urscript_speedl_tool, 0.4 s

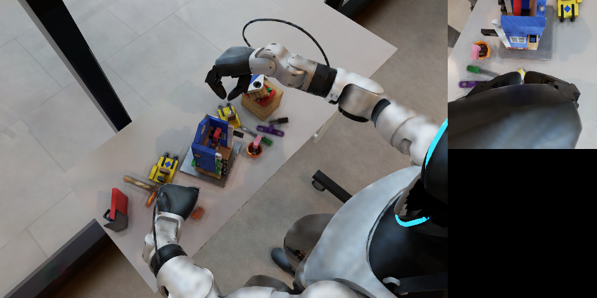R 9 583 401, -12 91 -40, -95 1 31, 4, tips -19 84 125, -18 93 120, -51 43 53. L -91 712 155, 7 100 -2, 43 -1 90, 14, tips 19 72 124, 14 87 123, 47 33 51. Camera 719, 0 91 41, 100 0 0

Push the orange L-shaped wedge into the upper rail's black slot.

speedl(in_tool([0.085, -0.096, -0.186, -0.48, -0.52, -1.20]), a=5) # right
rq_move(167) # right
set_thumb([-0.003, -0.026, 0.009]) # right
set_index([-0.006, 0.017, 0.007]) # right
set_middle([0.000, 0.000, 0.000]) # right
speedl(in_tool([-0.001, 0.002, -0.001, 0.00, -0.01, 0.00]), a=5) # left
rq_move(255) # left
set_thumb([-0.001, 0.010, -0.004]) # left
set_index([-0.002, -0.007, -0.003]) # left
set_middle([0.000, 0.000, 0.000]) # left
